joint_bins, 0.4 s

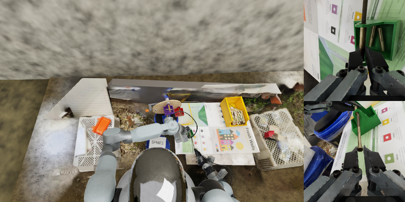R joints 65 -56 -144 100 61 12 -30, 261 -289 51, 86 38 -33, 14 -81 -57, 9. L joints 7 -84 57 -80 39 -3 47, 393 -262 51, 13 -56 -82, -16 80 -58, 8. Camera 59 8 1267, 44 1 -90, -1 -100 -2

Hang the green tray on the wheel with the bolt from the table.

128 140 132 122 132 122 115 0 128 128 128 128 128 128 128 0
